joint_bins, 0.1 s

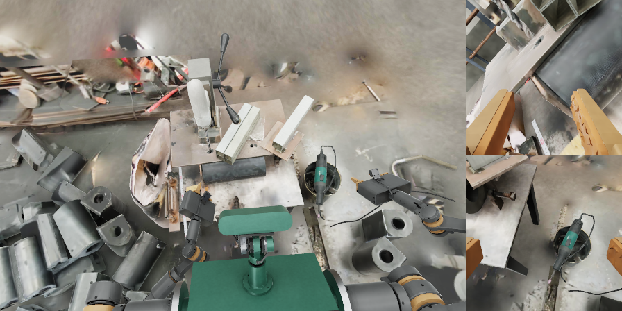R joints 90 20 83 128 -19 -26 -61, 408 -452 332, 71 23 -67, 26 -96 -6, 69. L joints -112 -92 148 -116 70 52 -10, 462 167 207, 95 -17 -27, -32 -69 -65, 31. Camera 35 44 1333, 45 -1 -89, -7 -100 -2

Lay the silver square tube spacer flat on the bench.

128 128 128 128 128 128 128 246 124 134 127 129 127 116 140 106
